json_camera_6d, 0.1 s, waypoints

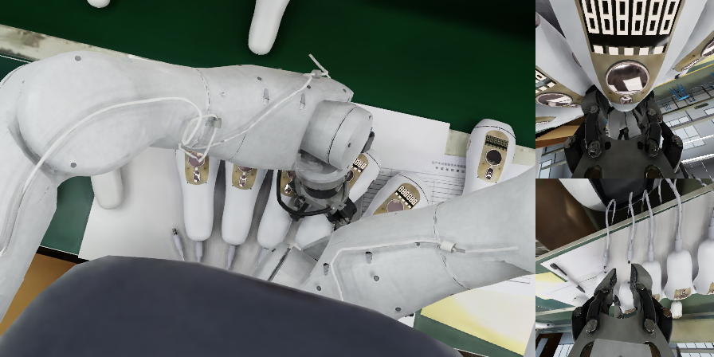R 41 147 899, 2 11 99, -84 -54 7, 23. L 86 62 922, 8 51 86, 83 44 -34, 54. Camera 974, 0 -16 -99
{"right": {"position": [0.041, 0.147, 0.899], "rotation": [-0.545, 0.835, -0.080, -0.838, -0.540, 0.071], "gripper": 0.023}, "left": {"position": [0.086, 0.062, 0.922], "rotation": [0.549, -0.741, 0.385, 0.831, 0.438, -0.342], "gripper": 0.054}}

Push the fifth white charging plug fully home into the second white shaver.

{"right": {"position": [0.027, 0.150, 0.910], "rotation": [-0.538, 0.839, -0.085, -0.843, -0.532, 0.080], "gripper": 0.024}, "left": {"position": [0.088, 0.064, 0.927], "rotation": [0.551, -0.740, 0.386, 0.830, 0.439, -0.345], "gripper": 0.040}}
